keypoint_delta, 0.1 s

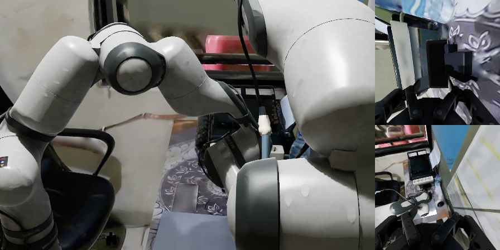R 242 271 845, 17 89 43, 94 -1 -34, 89. L 153 764 1116, 4 49 87, -8 87 -49, 82. Camera 828, 0 45 89, 100 0 0

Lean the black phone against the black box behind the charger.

R500500500496501501504500498 L489463460498493505499500498
